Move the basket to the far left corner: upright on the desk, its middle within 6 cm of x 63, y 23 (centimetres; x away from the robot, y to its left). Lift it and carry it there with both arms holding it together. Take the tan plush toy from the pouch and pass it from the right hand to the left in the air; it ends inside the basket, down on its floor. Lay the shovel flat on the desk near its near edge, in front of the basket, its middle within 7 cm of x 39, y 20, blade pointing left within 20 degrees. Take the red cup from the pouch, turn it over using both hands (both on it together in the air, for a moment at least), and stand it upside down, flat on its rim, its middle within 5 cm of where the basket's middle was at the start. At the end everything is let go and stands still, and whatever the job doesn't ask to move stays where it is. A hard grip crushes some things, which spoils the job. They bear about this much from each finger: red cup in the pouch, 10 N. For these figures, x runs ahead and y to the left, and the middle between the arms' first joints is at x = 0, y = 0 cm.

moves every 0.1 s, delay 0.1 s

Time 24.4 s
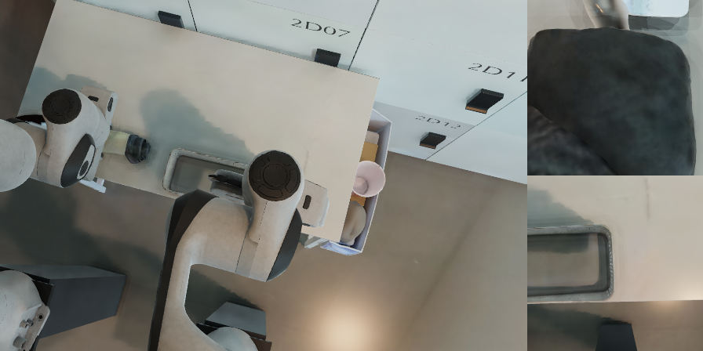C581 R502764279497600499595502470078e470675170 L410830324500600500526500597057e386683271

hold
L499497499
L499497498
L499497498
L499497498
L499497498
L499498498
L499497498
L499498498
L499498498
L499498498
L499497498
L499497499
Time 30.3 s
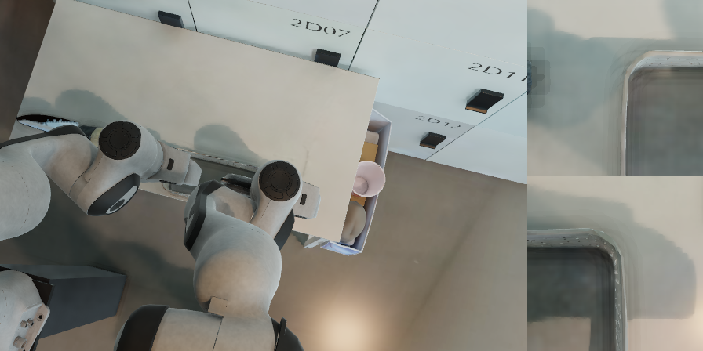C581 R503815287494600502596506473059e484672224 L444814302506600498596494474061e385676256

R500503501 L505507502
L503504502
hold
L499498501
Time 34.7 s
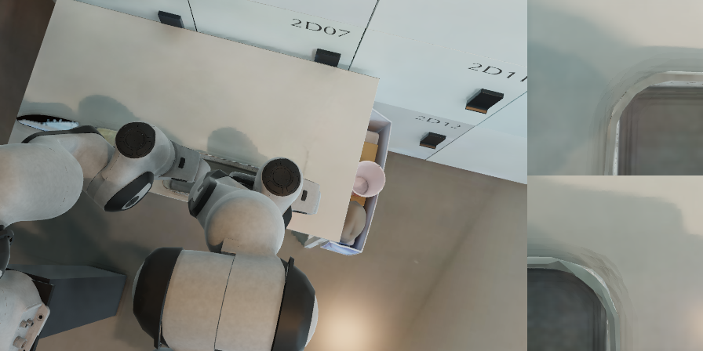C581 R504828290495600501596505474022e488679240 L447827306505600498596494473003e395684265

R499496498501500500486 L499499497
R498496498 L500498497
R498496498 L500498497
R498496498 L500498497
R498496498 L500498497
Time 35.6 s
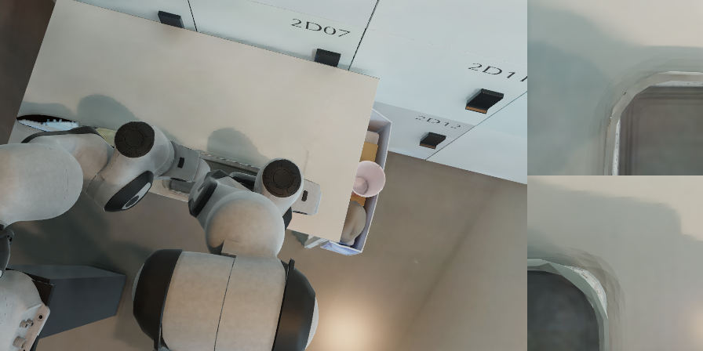C581 R504827290495600502596505474003e488679240 L447827306505600498596494473003e395684265

R499499499 L500498497
L500498497
L500498497
L500498497
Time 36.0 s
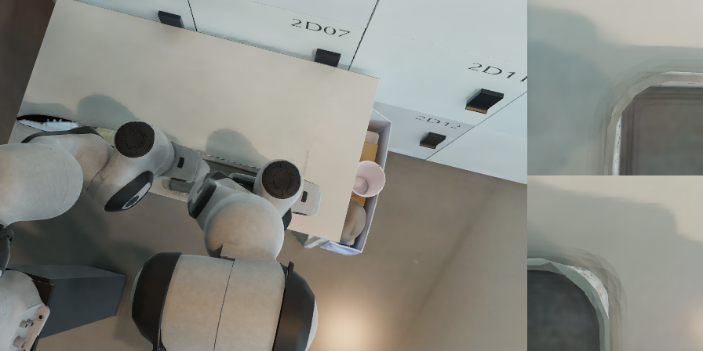C581 R504826289495600502596505474003e487678238 L447827306505600498596494473003e394684264

L500498497
R499484500 L500481497
R499467500 L500464497
R496441504 L497438501
R492420507 L493416505
R473425524 L474420523
R455438539 L457433539
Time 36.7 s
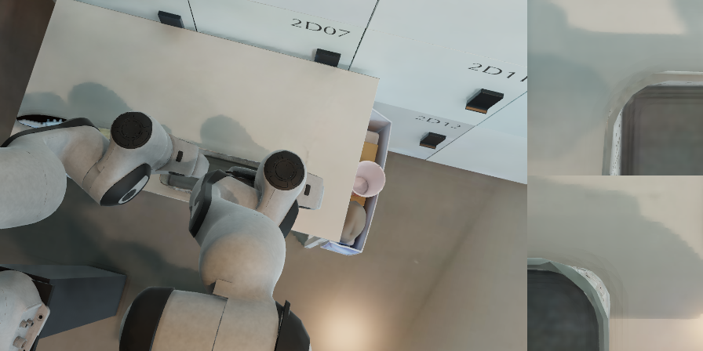C581 R504813292494600501597506475003e485673227 L447815307505600496596494473004e387679260

R440466553 L442459553
R434489564 L435482561
R434505570496500499497 L434497565
R437514574495500499497 L437504566
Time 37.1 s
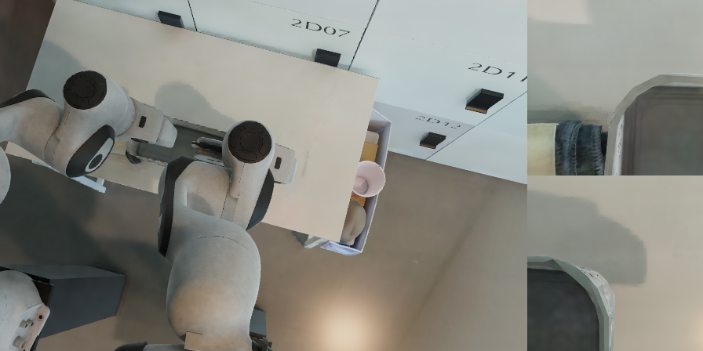C581 R487798305493600506596508475003e480670217 L431801322506600497596493473004e375673254

R441518578495501498496 L440505568
R443520580495501498496 L442507572
R444520581496502498496 L443507574
R444520581496502497496 L444508574
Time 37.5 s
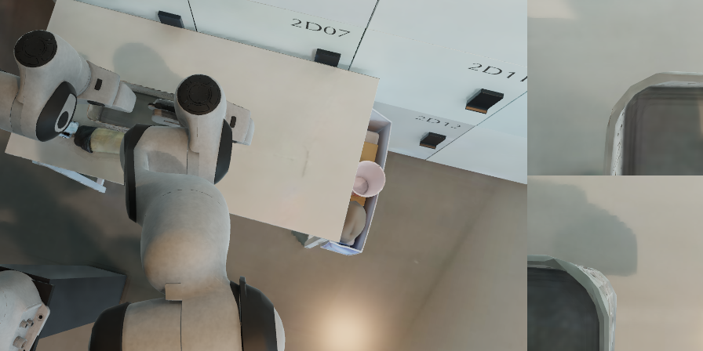C581 R467798324492600505597509476004e477674231 L410801341506600498596493473004e372675261

R444520581496502497496 L443508575
R444520582497502497496 L443508575
R443522582497502497496 L443510575
R443525582498502496496 L442513576
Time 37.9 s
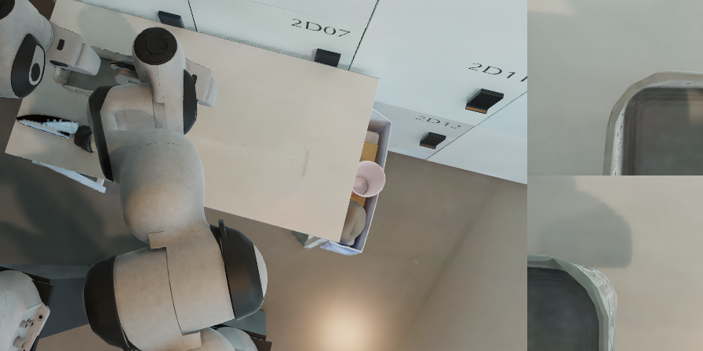C581 R449799344491600503597509476004e472683247 L392802361506600498596493473004e371679271

R453541572498502496496 L452529565
R463557561498502496496 L462544555
R478564546498502495496 L477551540
R489565536499502495496 L488552530
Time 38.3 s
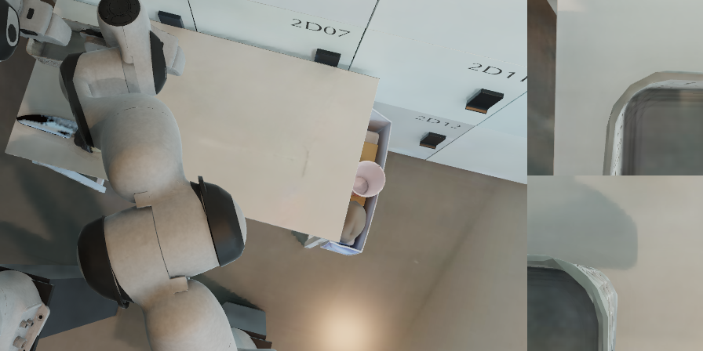C581 R433806361490600502597510476004e466696261 L376809377506600498596493473004e370687284

R497554527500502495496 L496542522
R501543522501502495496 L499531517
R502532518501502495496 L501519514
R502525516502502495496 L501512511
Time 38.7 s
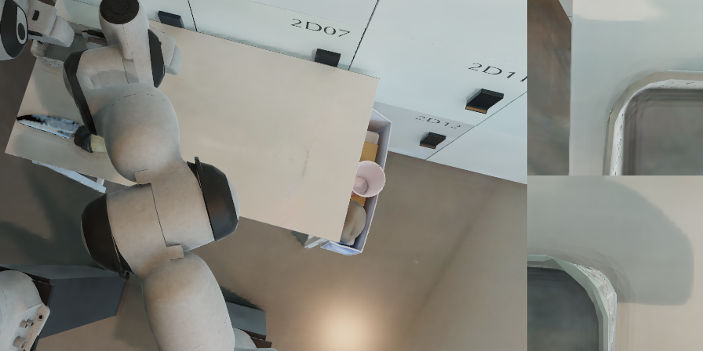C581 R430820365490600500597509476004e464706269 L374823381505600496596494473004e371696294

R502521515502502495496 L501507510
R503520514502502495496 L501506509
R503519513502502495496 L502505509
R503520513502502495496 L502506509
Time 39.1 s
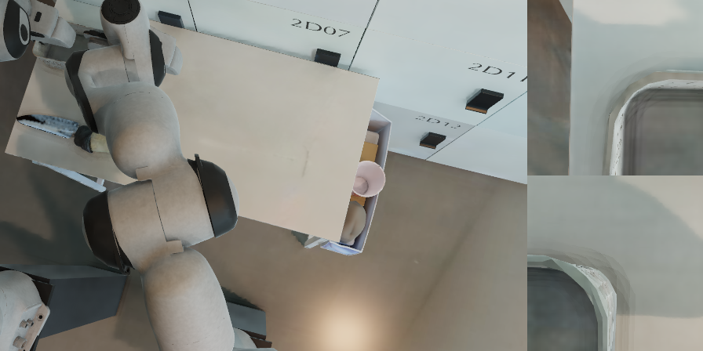C581 R430822366491600499597509476004e464709270 L373825382506600496596493474004e371698295

R503519512502502495496 L502505509
R503518512502502495496 L502503509
R503516512503502495496 L502502508
R503515512503502495496 L502501508
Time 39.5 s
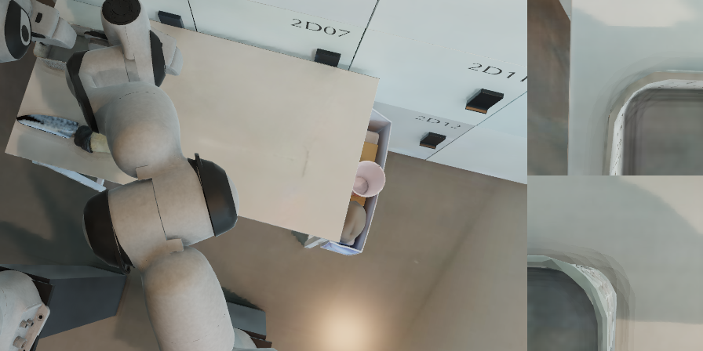C581 R430823366491600499597509476004e463710271 L373827382506600496596493474004e371699296

R503515512502502495496 L502501508
R502514511502502496496 L501501507
R501512509501501497497 L501500506
R501508506 L501500505
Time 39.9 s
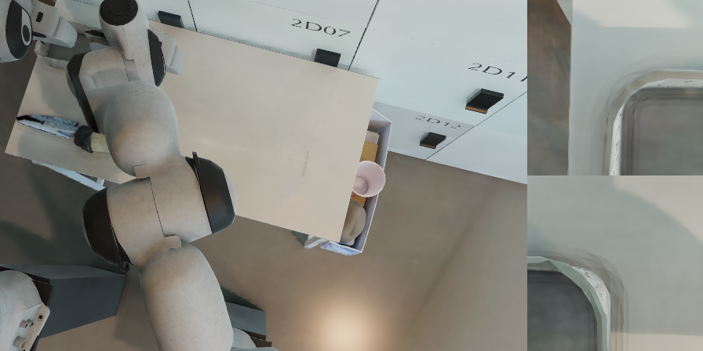C581 R431826368494600501597506475003e463712271 L374827383505600497596494474004e371699296

R501504502 L501499503
L502499501
R500500498
R500499497 L501499499
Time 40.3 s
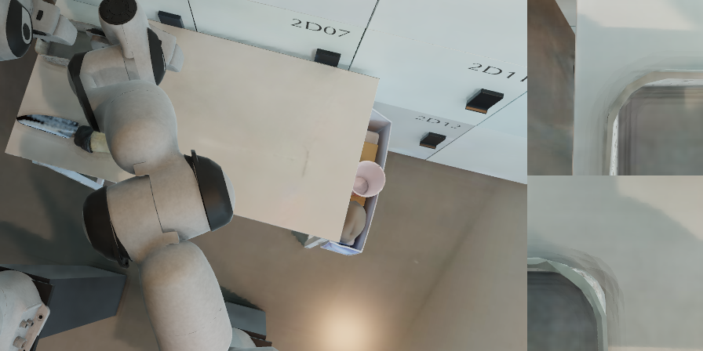C581 R431827369495600502597505475003e462714272 L374827384505600498596494473003e371700297

R500499497 L501499499
R500499497500500500527 L501499499500499500527
R500499497500500500527 L501499499500499500527
R500499497500500500522 L501499499500499500523
R504499498 L496499499
R507499499 L492498500
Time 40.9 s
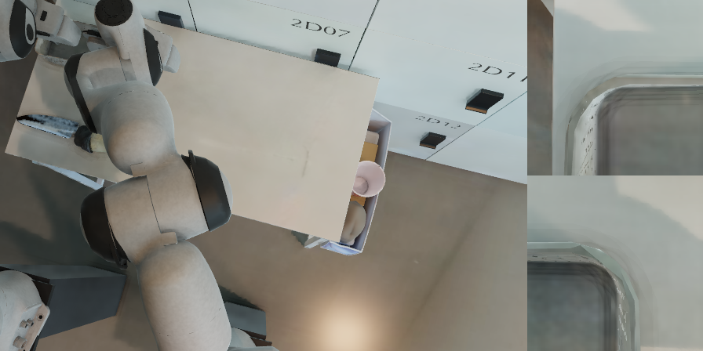C581 R429827369495600502597505475031e461714272 L376827384506600497596493472031e371700297

R508499500 L492498500
R507499499 L493498500
R505499498 L495499499
R503499498 L498499499
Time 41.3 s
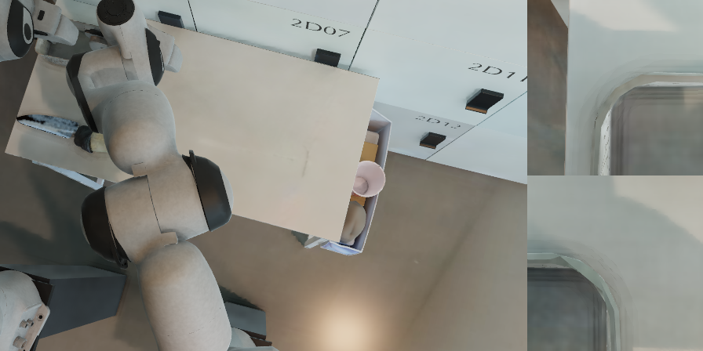C581 R431827369495600502597505474029e461714272 L374827384506600498596494474028e371700297

R501483497 L500487499
R499466497 L501474499
R511447490500499502540 L504454496500499501500
R524433481499499503540 L508437492499497501500
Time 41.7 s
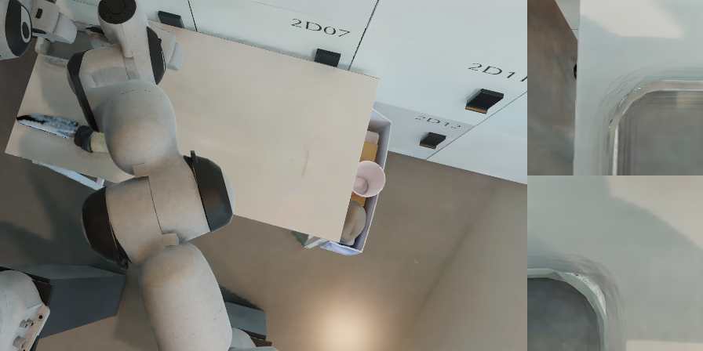C581 R431824370495600503596506474036e463711271 L374825385506600499597494475028e371698295

R547446466498499506534 L521432481498491501540
R564465454498499508513 L531433470498486502540
R574485446498499510500 L542444459498481503535
R577497443499499512500 L547453453497478504514
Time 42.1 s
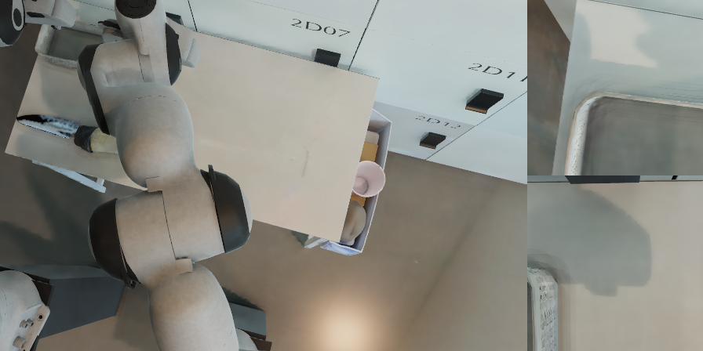C581 R445810365492600504596509474075e470699264 L381807384508600500599492487069e372690287

R574501444500499512500 L549460450497476504500
R571499446501500512500 L548462451497476504500
R569497448501500511500 L546462452498475504500
R568495450502500511500 L544461453498475504500
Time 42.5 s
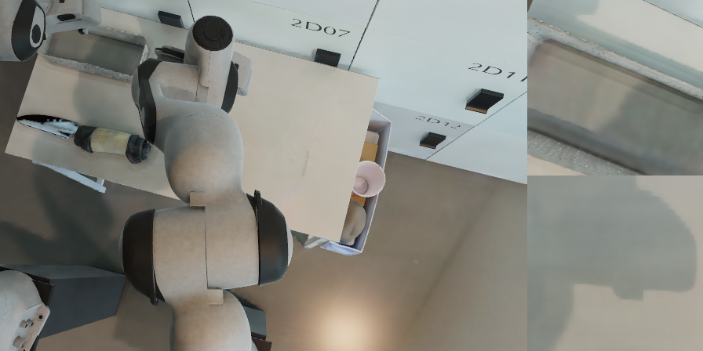C581 R470812350482598503595518473075e482690256 L398795373507600500599493514077e374681274

R568494451502500511500 L543461454498475504500
R568494453503500511500 L543461455498475504500
R568494454503500511500 L543461456499474504500
R567494455502499512500 L543462456499474504500
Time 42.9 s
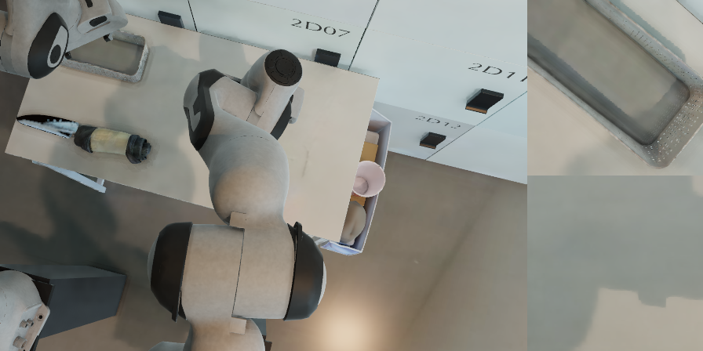C581 R494813336473596504593527473075e492685249 L414784361506600500590494542077e374676263

R566494455502499512500 L544462456499474504500
R566494457502500512500 L544462457499475504500
R566494459503500512500 L544462458499475504500
R567494460503500512500 L544462459500475505500
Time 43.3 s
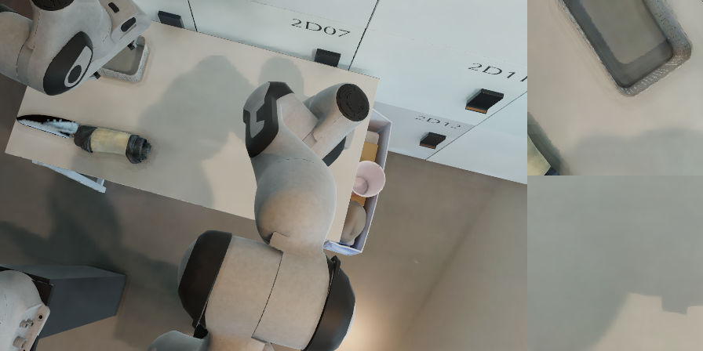C581 R517814321465594504590535473075e501683242 L430773349506600499574496567077e372673255

R567495461503500512500 L543462462500475505500
R568495463504500513500 L543463465500475505500
R568501466504500513500 L538466469500478505500
R568509468505500512500 L534470474501480505500
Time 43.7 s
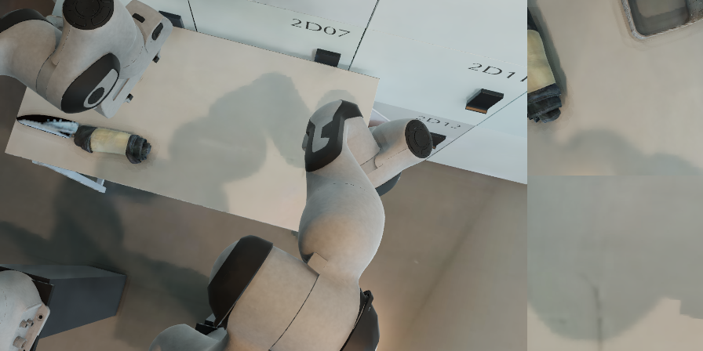C581 R539814305457590505586543473075e509684237 L446762337506600499553498585077e371671250

R564526469504500511500 L526475480501484505500
R560541469504499510500 L520479484501487505500
R551557471503499509500 L513484488501490505500
R544568472502498507500 L509487491501492505500
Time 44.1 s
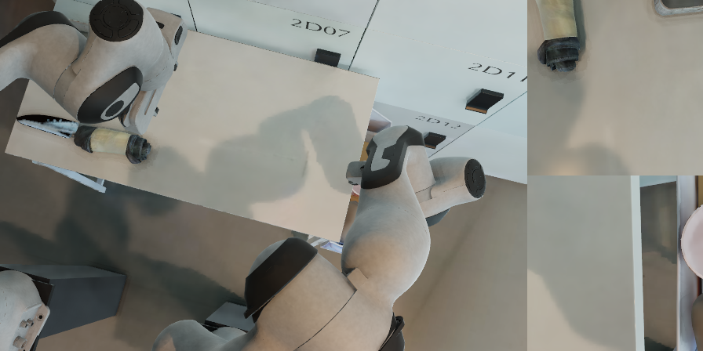C581 R558819291450586508582550473075e519688235 L456755330505600498536500593077e372671248

R534569477502498506500 L506490493502494505500
R527567481502498504500 L505491494502496505500
R522556488502498502500 L503493495502497505500
R518546493503498501500 L502494496502498505500
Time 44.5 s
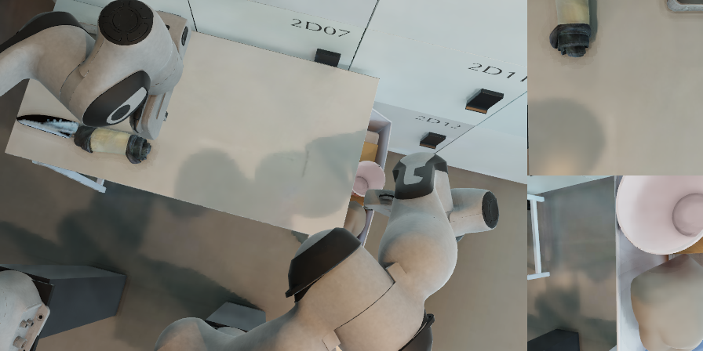C581 R567838280446584508580554472075e532700238 L459752328505600498529500596077e373671248

R515533498503498501500 L500495497502498505500
R514525500503498500500 L500495498502499505500
R513518501503499500500 L500495498502499505500
R511514502 L500495498502499505500
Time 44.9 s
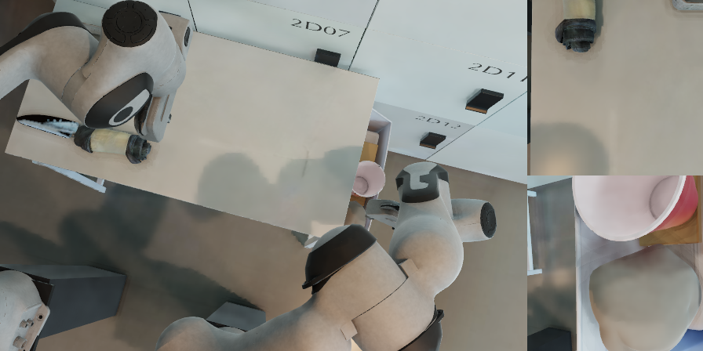C581 R569848277445583507579554473075e537707239 L461751327505600498526500596077e373671248

R510512502 L499496499502500505500
R509511502503498500500 L498497500502501505500
R509511503503498500500 L497498500502501505500
R508511503 L497499500502501505500
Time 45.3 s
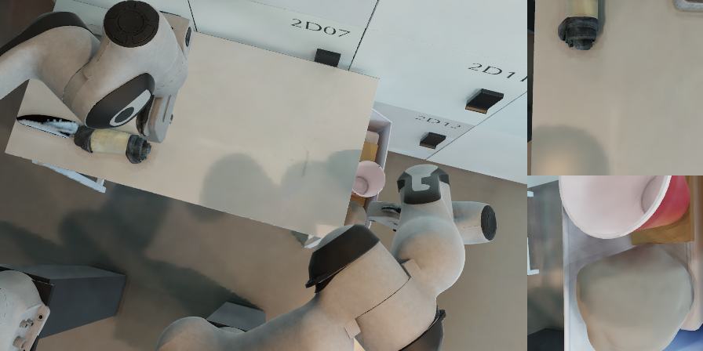C581 R570850276446584508580554473075e538709239 L461751326505600498525501597077e373671248

R508509503 L497499500502501505500
R508508503 L499499500502501504500
R507507504
R507506504
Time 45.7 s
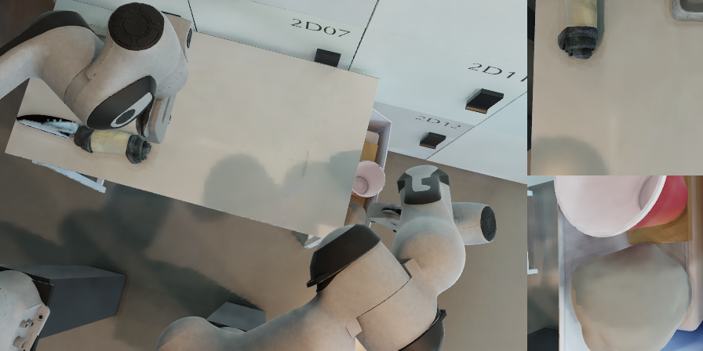C581 R570851276446584508580554473075e539710239 L461750326501600500526500597077e373671247

R507506504
R506506504
R504505503
R502502502
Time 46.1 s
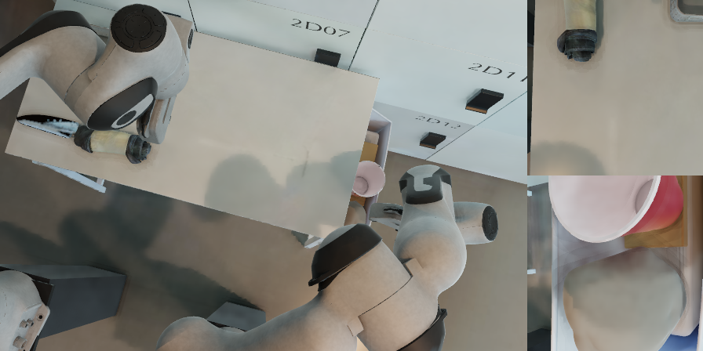C581 R572852276446584508580554475075e539711240 L461750326500600500526500596077e373671247

hold
R499498501
R498497501
R498497501
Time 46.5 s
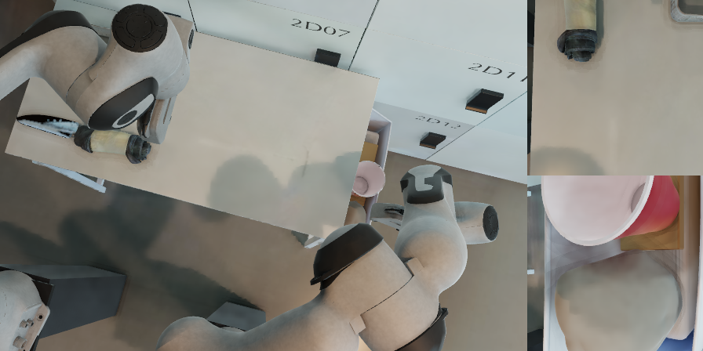C581 R573853277446584508580554476075e540712240 L461750326500600500526500596077e373671248

R498497501
R499497500
R499497500
R499497500
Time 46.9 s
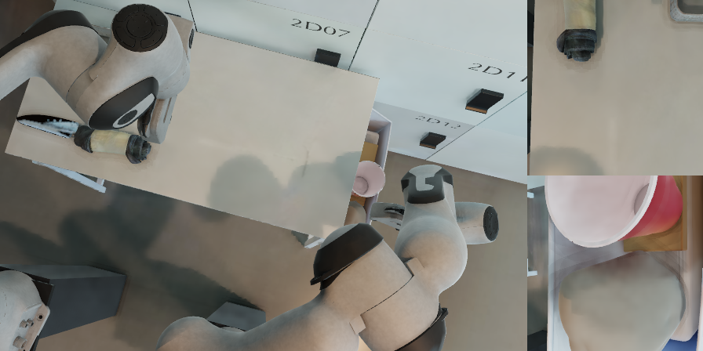C581 R572853277445583509580555475075e540712240 L461750326500600500526500596077e374671248

R499497500
R499498500
R499498500
R499498500
R499498500
R499498500
R499498499
R499498499
R499499499
hold
R498500499
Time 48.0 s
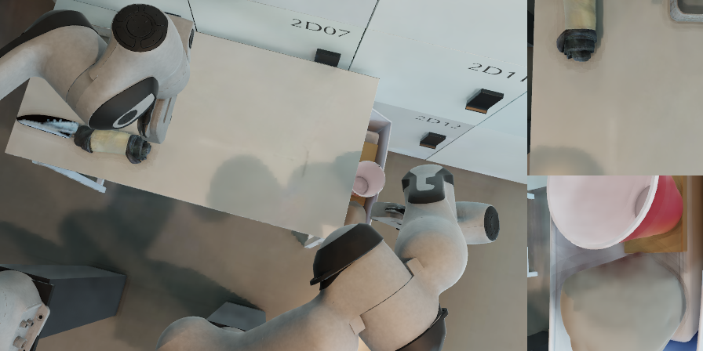C581 R572852277445583509580555475075e540712240 L461750326500600500526500596077e374671248

R498500499
R489513502500500502500
R481525505
R475535508500500503500
R473544510500500503500
R478544510
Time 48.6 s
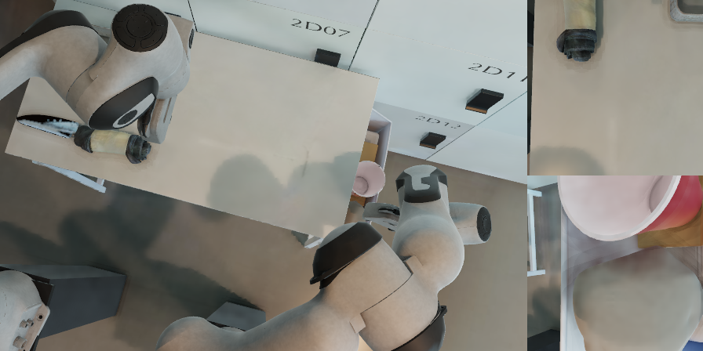C581 R567855277443581509578558475075e540713241 L461750326500600500526500596077e374671248

R484541508
R491533507
R496526508
R500521508
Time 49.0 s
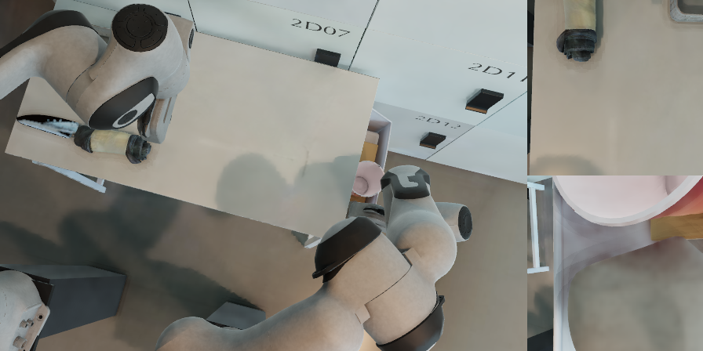C581 R560864278441580508577559475075e541718243 L461750326500600500526500596077e374671248

R501519508
R501518508
R501519508
R501518508
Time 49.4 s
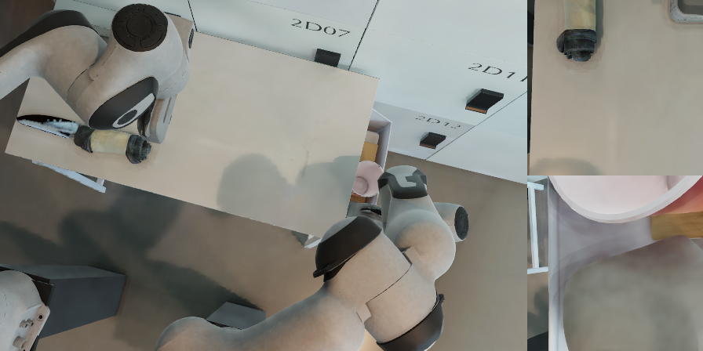C581 R559865278441580508577559475075e542720243 L461750326500600500526500596077e374671248

R502517508
R503516508
R503515508
R499521508
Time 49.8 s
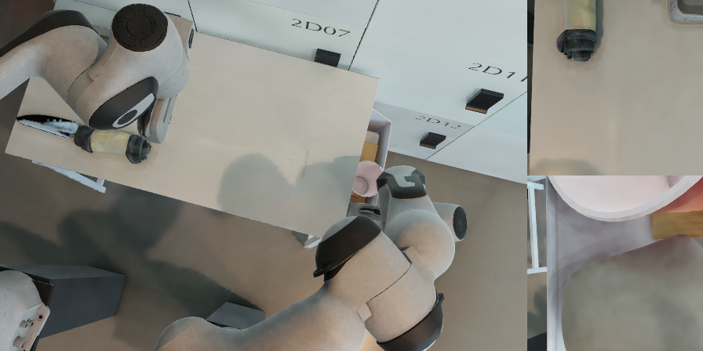C581 R559866278441580508577559475075e542720244 L461750327500600500526500596077e374671248

R494528509
R490532509
R487534508
R496532506501500498500
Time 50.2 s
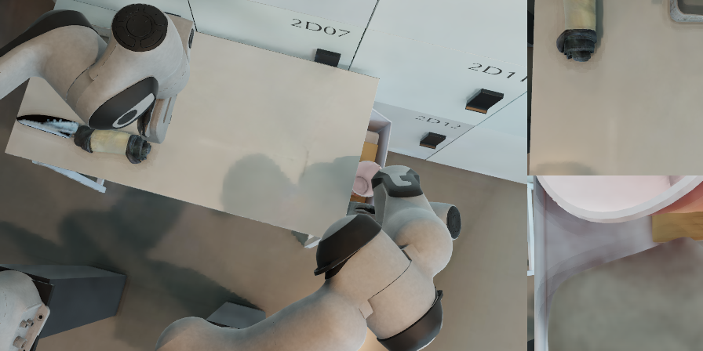C581 R557870279442581509577559475075e542723245 L461750327500600500526500596077e374671248

R500500500500500500500
R500500500
R500497500
R500497500
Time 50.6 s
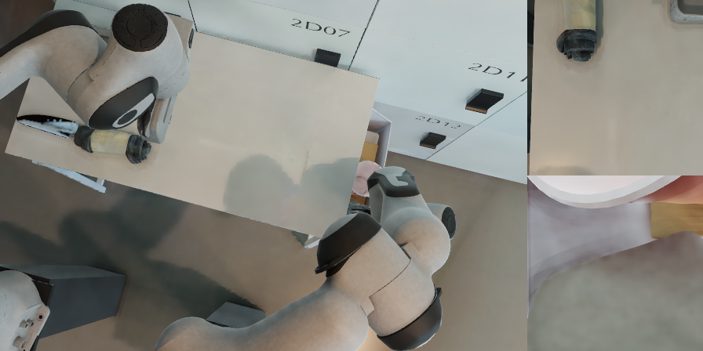C581 R555873279442581508577558475075e543725245 L461750327500600500526500596077e374671248

R498501501
R497504502
R495508503
R493511504
R495514504501501499500
R499517503
R504517502
R508516501500500498500
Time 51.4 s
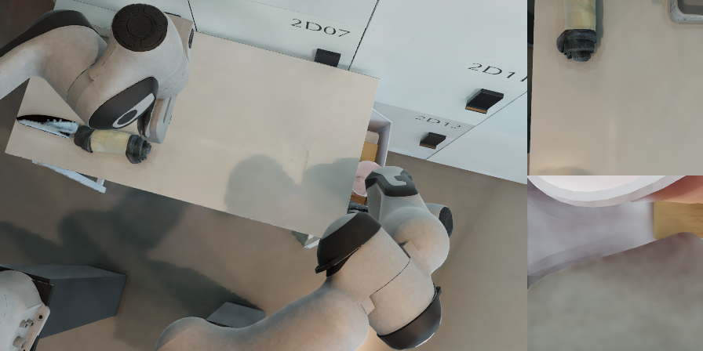C581 R554874279442581509577558475075e543726246 L461750327500600500526500596077e374671248

R513514502500500497500
R516514501500500496500
R516513500499500495500
R516513500499499494500
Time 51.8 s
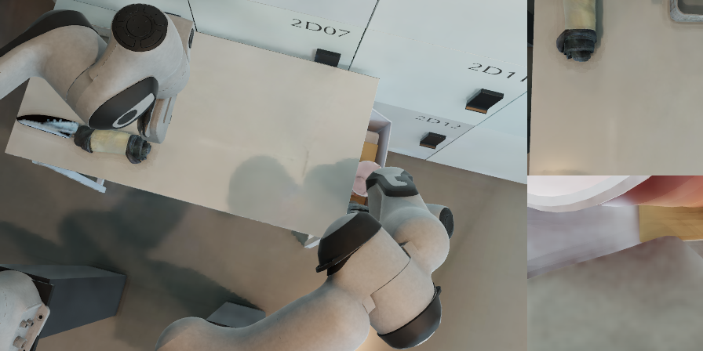C581 R557876279444582509578557475075e543727246 L461750327500600500526500596077e374671248

R515512500498499493500
R514512500498499493500
R513512499497498493500
R512511499497498493500
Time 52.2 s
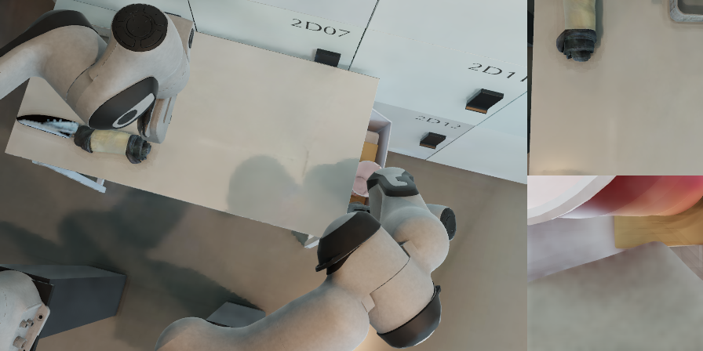C581 R560876279448585509581552474075e543727246 L461750327500600500526500596077e374671248

R511511499497498493500
R510510499497499493500
R509509499497499493500
R509509498496499493500
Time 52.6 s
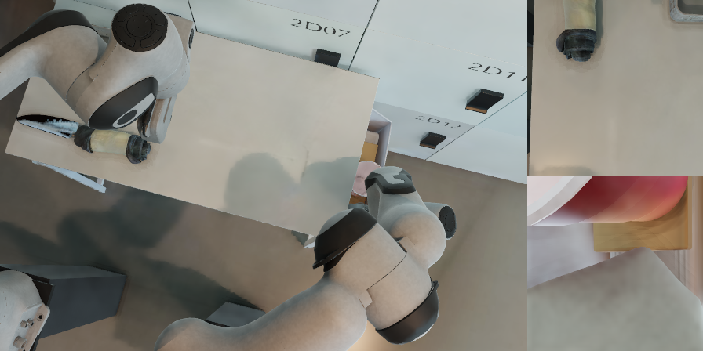C581 R563877279453588508584547475075e542727248 L461750327500600500526500596077e374671248

R507508498496499493500
R506507497496499493500
R504507498496500494500
R503506497496500495500
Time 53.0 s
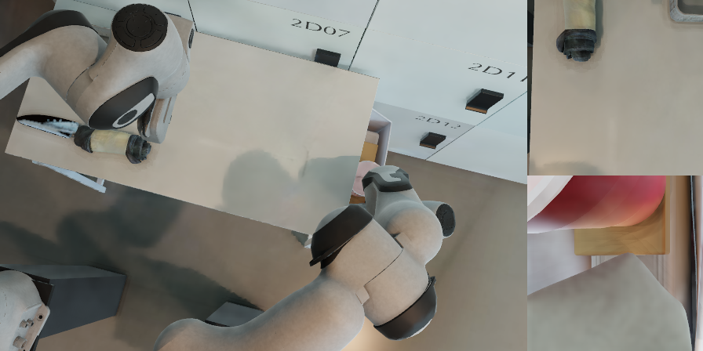C581 R565878279458591506587542475075e541727249 L461750327500600500526500596077e374671248

R503505497496500496500
R503505497497501496500
R502505498497501497500
R501505498497501497500
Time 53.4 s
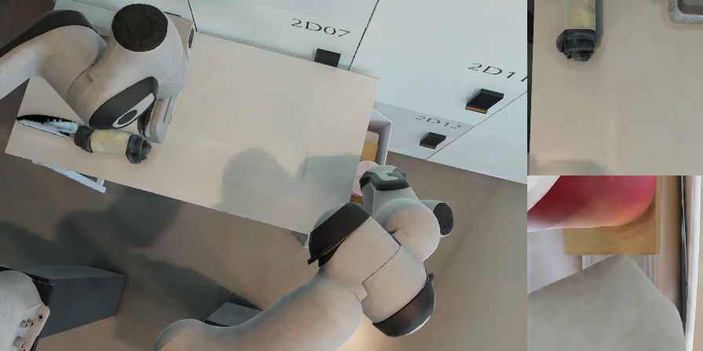C581 R566878279461592505589539475075e541727250 L461750327500600500526500596077e374671248

R501504498497501498500
R500504498497501498500
R500504499
R500504499
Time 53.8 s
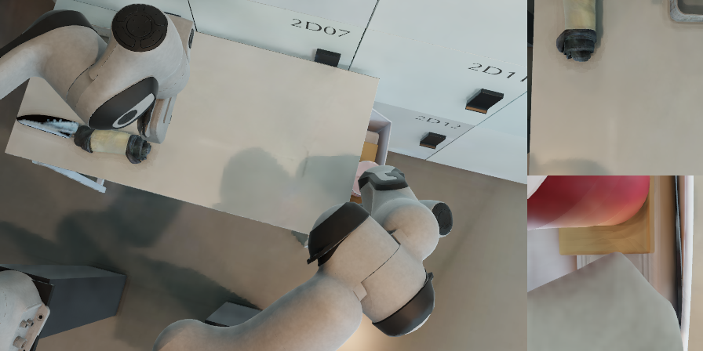C581 R566878278462592505589538474075e540727250 L461750327500600500526500596077e374671248

R500503499
R501502499
R501501499
hold
